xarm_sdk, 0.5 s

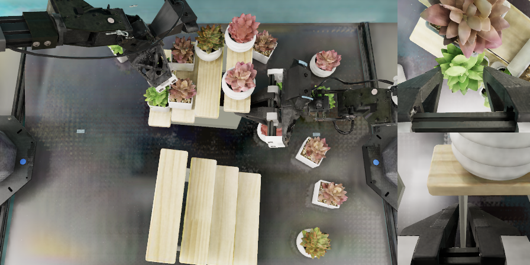R 97 -77 125, 7 92 -38, 100 -7 1, 7. L 199 94 108, 15 -24 -96, -85 -53 -1, 42. Camera -166 21 811, 29 -2 -96, 1 -100 2
right.set_servo_cartesian([97.0, -77.2, 124.9, 179.2, -67.4, 86.7])
right.set_gripper_position(97)
left.set_servo_cartesian([198.9, 94.3, 107.6, -179.6, -16.5, -58.3])
left.set_gripper_position(583)

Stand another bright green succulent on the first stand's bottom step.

right.set_gripper_position(0)
left.set_servo_cartesian([196.4, 91.9, 104.6, -179.8, -16.5, -57.7])
left.set_gripper_position(797)
